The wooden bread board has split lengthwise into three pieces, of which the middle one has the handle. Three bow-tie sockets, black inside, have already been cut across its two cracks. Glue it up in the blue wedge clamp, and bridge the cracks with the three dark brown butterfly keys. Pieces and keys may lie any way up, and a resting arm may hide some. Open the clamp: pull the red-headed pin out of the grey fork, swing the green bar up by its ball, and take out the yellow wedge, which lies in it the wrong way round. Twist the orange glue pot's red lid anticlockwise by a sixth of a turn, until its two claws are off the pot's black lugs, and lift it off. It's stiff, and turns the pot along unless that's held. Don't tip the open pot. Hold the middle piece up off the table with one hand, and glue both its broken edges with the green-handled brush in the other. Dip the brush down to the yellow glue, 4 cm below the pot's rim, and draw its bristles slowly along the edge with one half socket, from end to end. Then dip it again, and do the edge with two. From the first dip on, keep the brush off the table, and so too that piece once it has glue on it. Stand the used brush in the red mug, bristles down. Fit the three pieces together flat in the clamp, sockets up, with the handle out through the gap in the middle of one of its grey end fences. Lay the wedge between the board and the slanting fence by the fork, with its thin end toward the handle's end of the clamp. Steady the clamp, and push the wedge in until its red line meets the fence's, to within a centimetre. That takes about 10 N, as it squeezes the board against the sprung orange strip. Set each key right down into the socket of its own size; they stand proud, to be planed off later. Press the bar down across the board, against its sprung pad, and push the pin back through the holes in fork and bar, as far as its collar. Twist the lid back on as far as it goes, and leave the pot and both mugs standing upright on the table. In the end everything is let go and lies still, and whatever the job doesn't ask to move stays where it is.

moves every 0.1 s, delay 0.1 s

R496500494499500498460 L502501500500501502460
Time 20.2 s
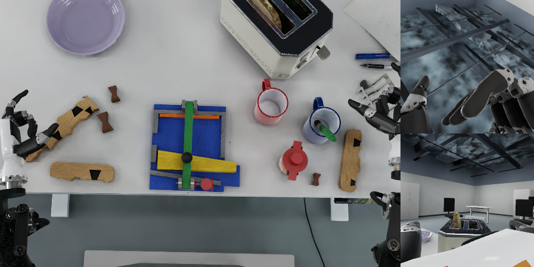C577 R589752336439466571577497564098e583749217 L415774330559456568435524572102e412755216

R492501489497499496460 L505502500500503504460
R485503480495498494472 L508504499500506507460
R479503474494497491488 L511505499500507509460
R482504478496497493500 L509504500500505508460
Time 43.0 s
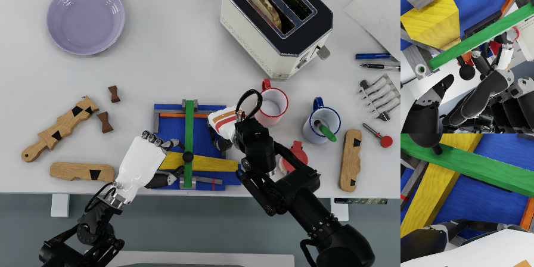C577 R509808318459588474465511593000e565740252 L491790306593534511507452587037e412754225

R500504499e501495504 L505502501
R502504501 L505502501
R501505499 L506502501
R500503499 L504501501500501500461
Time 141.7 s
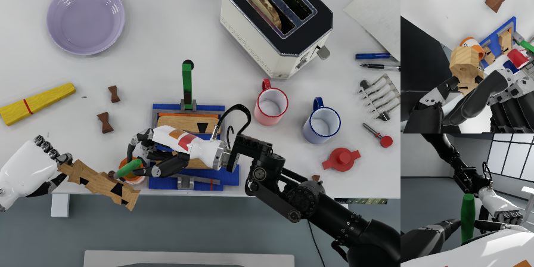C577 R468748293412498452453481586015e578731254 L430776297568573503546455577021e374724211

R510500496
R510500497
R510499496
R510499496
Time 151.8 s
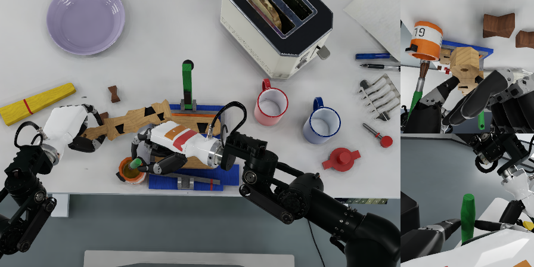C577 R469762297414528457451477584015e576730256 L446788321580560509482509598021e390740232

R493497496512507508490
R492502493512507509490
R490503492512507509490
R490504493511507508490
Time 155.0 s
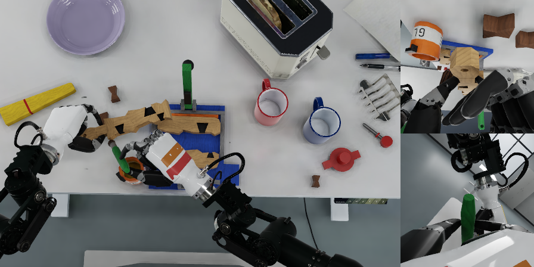C577 R461764298401513492486438577015e566749239 L446788321580560509482509598021e390740232

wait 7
R501500501
R502500502
R505499504
R507499505499500500490
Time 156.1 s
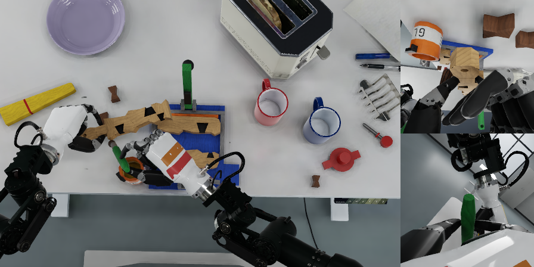C577 R462764298401513492485438577015e566749240 L446788321580560509482509598021e390740232

R509498506
R510496506
R510496505
R510496503
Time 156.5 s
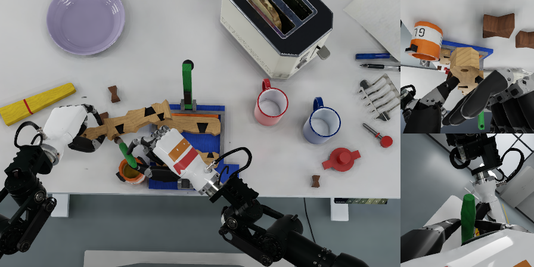C577 R465764300401513492485439578015e569748240 L446788321580560509482509598021e390740232

R510496503
R511496503
R511496502
R511496502
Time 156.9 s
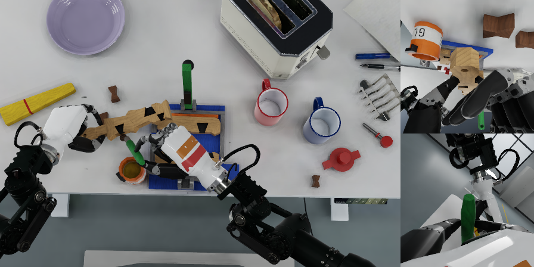C577 R469763302401513492485439578015e572747239 L446788321580560509482509598021e390740232

R510496502
R511496501
R511496502
R510497503
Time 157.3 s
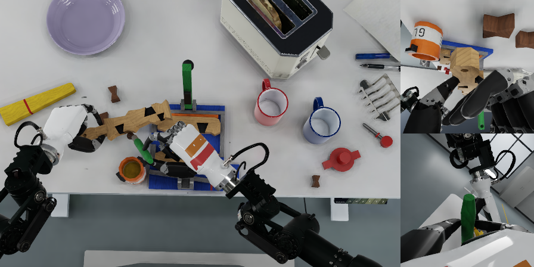C577 R474762302401513492485439578015e575746239 L446788321580560509482509598021e390740232

R509497505
R509496506
R509497507
R509497507
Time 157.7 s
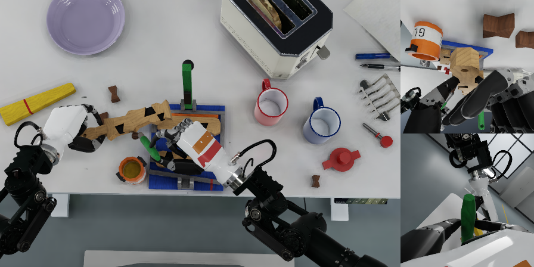C577 R477761304401513492485439578015e577745239 L446788321580560509482509598021e390740232

R510497507
R510496506
R511496504
R511497503
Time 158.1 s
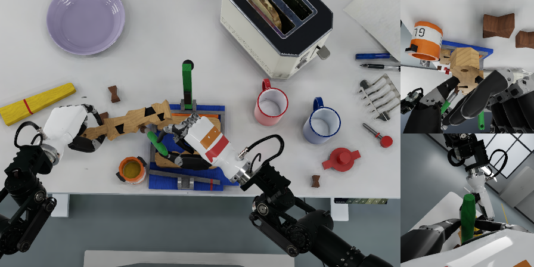C577 R481760306401513492485439578015e579744239 L446788321580560509482509598021e390740232

R510496501
R510496500
R511496500
R511496500
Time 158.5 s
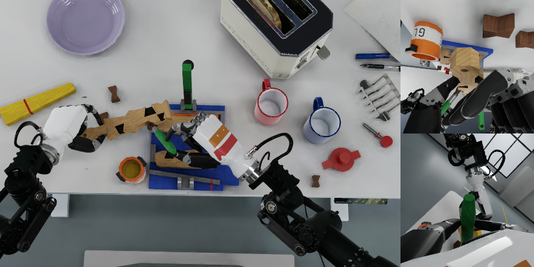C577 R485759306401513492485439578015e582742238 L446788321580560509482509598021e390740232

R511497501
R511497503
R511497504
R511497505
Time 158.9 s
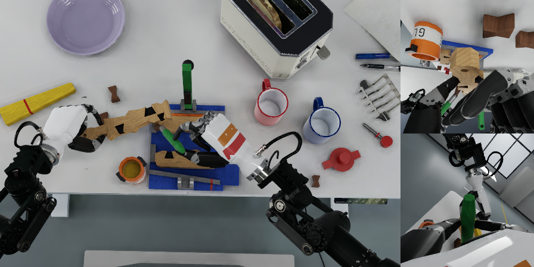C577 R489758307401513492485439578015e584741237 L446788321580560509482509598021e390740232

R510497504
R508497503
R507497502
R507497501
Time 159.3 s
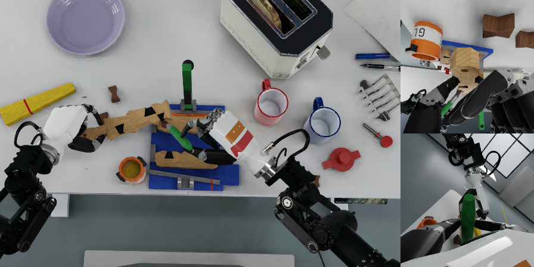C577 R493758308401513492485439578015e586740237 L446788321580560509482509598021e390740232

R508497501
R505497500
R503497500
R503497500
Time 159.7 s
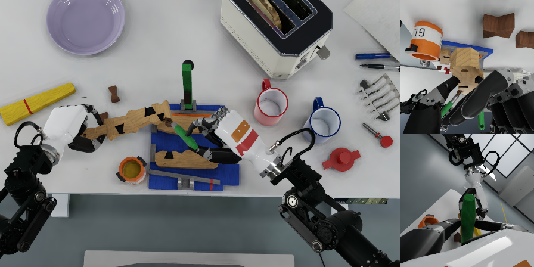C577 R495757308401514492485439578015e587739236 L446788321580560509482509598021e390740232

R503498500
R501498500
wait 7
R502500500
R503499500
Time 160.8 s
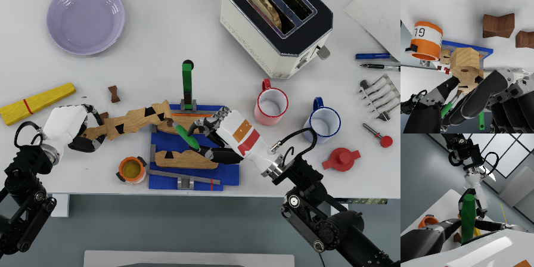C577 R496757308401513492485439578015e588739236 L446788321580560509482509598021e390740232

R505499501
R507499500
R513498499500501499490
R517498498499501499490
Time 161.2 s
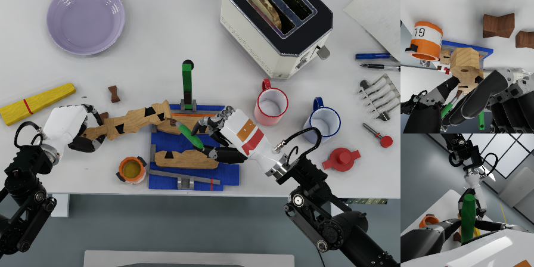C577 R498756308401513492486439578015e590737235 L446788321580560509482509598021e390740232

R525498502496503497490
R532498506494504494490
R534498511493505492490 L502501499
R533498514492505492490 L504501499500502502490
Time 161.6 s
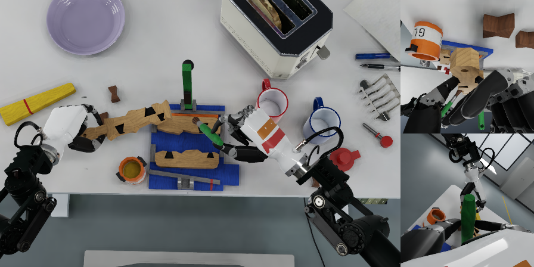C577 R509755309402518495486445582015e596732232 L446788321580560509482509598021e390740232

R532496515493504492490 L506501498500503503490
R532497516493505492490 L512501499501505505490
R532498516493505492490 L517502498501506507490
R532499515493505492490 L520501498501507507490
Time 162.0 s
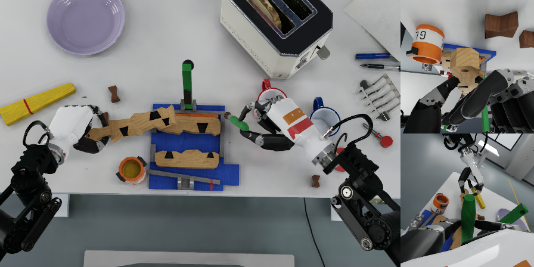C577 R523754315404529499486457589015e602723232 L449789320576565505487507599021e391740234

R521499511496504494490 L513500499501504504490
R521500511496503494490 L520502499501506506490
R525502513494503494490 L528504499501509510490
R526501514495504494490 L529503499501508509490
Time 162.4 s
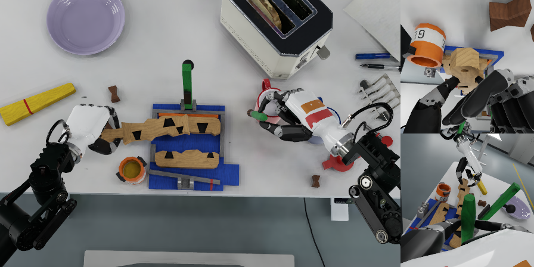C577 R533754320407537501487466593015e604718232 L456790319569572500495505600021e395741238

R516501509496503496490 L522503501501506507490e518507509
R510501506498502497490 L519503500501505505490e517508506
R507501504 L516501500501504504490
R507502503499501499490 L512501500500503504490
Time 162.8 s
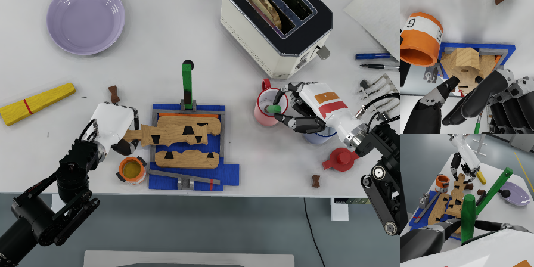C577 R539754323409542502489471595015e605715233 L466791319561579495504503600021e401743242

R505502502498501499490 L510501501500502503490
R504501502 L507501501501502502490
R503501502 L506502500501502502490e509506499
R502502501 L507502500500502503490e511507499
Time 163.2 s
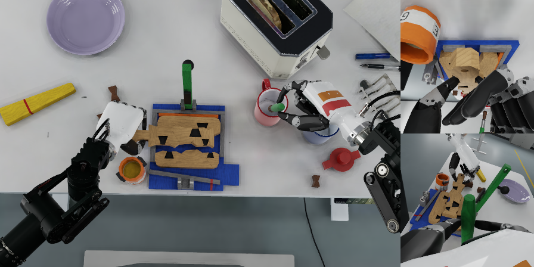C577 R541754324409542502490473596015e605715233 L469792319558582494508502600021e404744244

L508502498499502502490
L506501500
L504500500
hold
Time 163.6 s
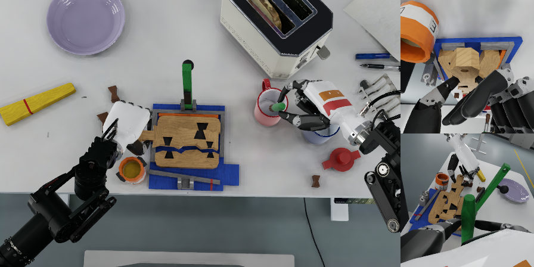C577 R541754324409542503490473596015e605715234 L472792319556583492510503599021e407745244

hold
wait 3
R500504501501500499490 L501503500
R500508502502501498490 L501506500501500499490
R500516504503501498490 L501510500501500497490
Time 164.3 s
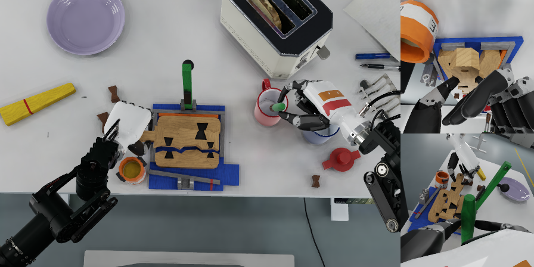C577 R541755324410544503490472595015e604715234 L472793319556583493510502599021e408745244

R500524505503501498490 L500515498501500496490
R500530507 L499518498
R501533508501501500490 L498519498
R501532508 L499516500
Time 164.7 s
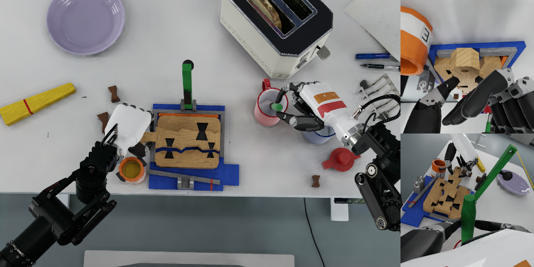C577 R541765327411546506490468594015e601720236 L473798319559581494510500599021e408746243

R501531507 L500514501
R500524507 L500511502
R500518506 L500509502e498495507
R500510504 L499507502e496495507
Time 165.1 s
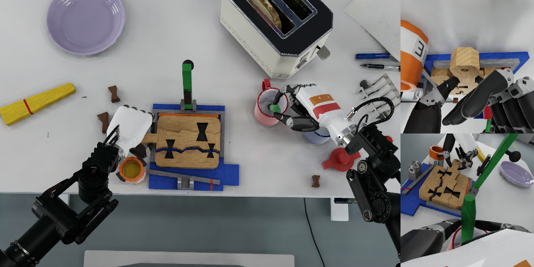C577 R542777330411546506490468594015e596726239 L473803319559580494510501600021e409747243

R500506502 L498504501
R500501502500500500525 L498503500500500500517
R500500501500500500525 L498502500500500500517
R500500500500500500516 L498501500500500500513
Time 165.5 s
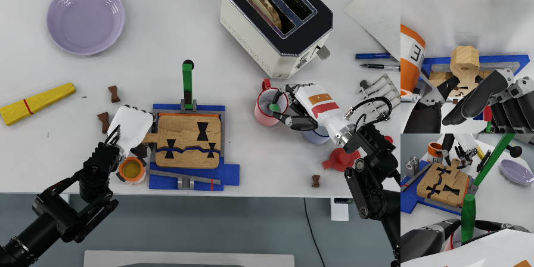C577 R542779330411545506491468594022e595727240 L473804320559580494510500599024e409746245

R500501500500500500505 L498501500500500500505
hold
hold
hold
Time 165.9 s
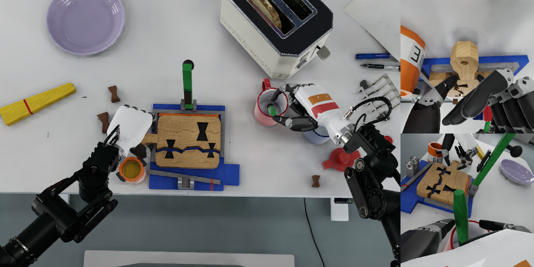C577 R542779330411545506491468594030e595727240 L473804320559580494510500599028e408745245

R503499500 L498493500
R506498500 L497486500
R515495501 L496478501
R521493501 L496476502
R516495502 L498483502
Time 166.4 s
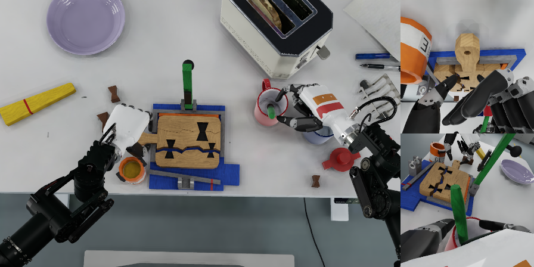C577 R545778330411545506490468594030e596726240 L471799319559581493510501599028e406744245

R513496502500501500512 L500493502
R513494501500500500512 L500498501
R514494502500501500507 L500498501
R511495502 L500498501
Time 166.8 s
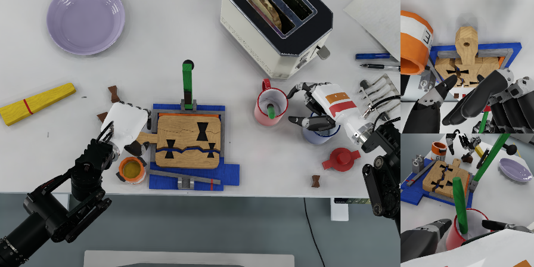C577 R551776330411546506490468594038e597725239 L471796320559581493511500599028e405744245

R509496501 L500498501
R507497501
R506497501
R507497501 Le503504497
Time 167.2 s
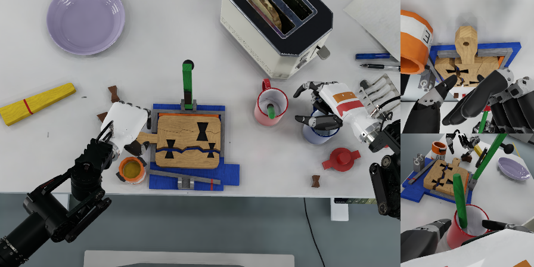C577 R554775330411546507491469594038e598724239 L471796320559580494510500599028e405744245

R508497502 Le504504497
R507497501 L502501498
R504497501
R502498501
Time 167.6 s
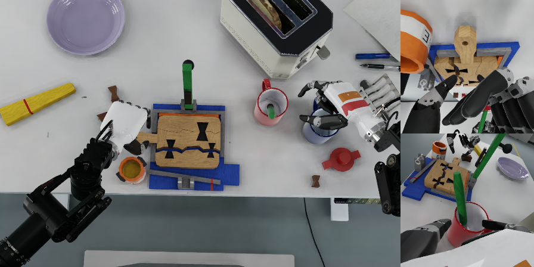C577 R556775330411546507491469594038e598723239 L471796320559580494510500599028e405744244

hold
hold
hold
hold
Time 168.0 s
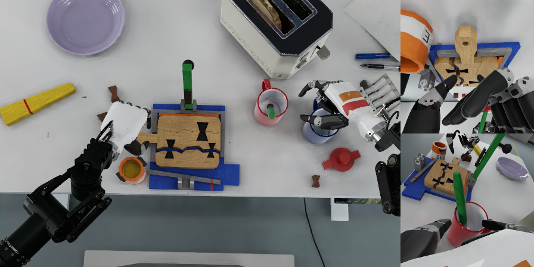C577 R556775331411546507491469594038e598723239 L471796320559580494510500599028e406745244

L502500500500502500540
L505499499501505501540
L509499498502509503535
L512498496503513504521
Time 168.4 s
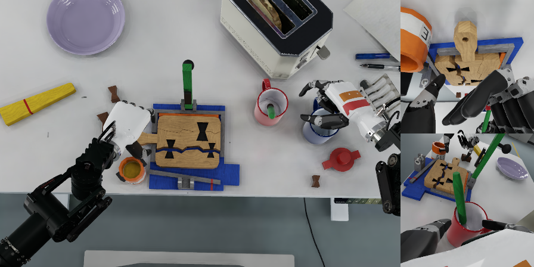C577 R556774331411546507491468594038e598723239 L473795319558581491516499599068e406744245

L513498495504516504510
L513499495504518504500
L512499495504518505500
L511499494505518505500e495482518
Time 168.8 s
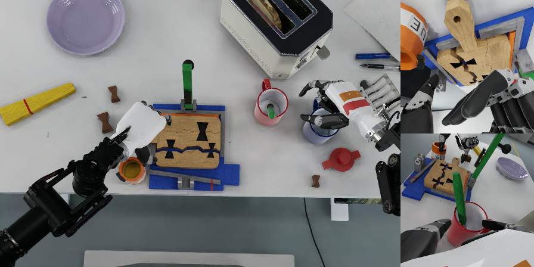C577 R557774331411545507491468594038e598723239 L479795316551584482540496592080e405740249

L510500493505518505500e495480519
L508501494505518505500
L509500494506518505500
L508501493506517505500
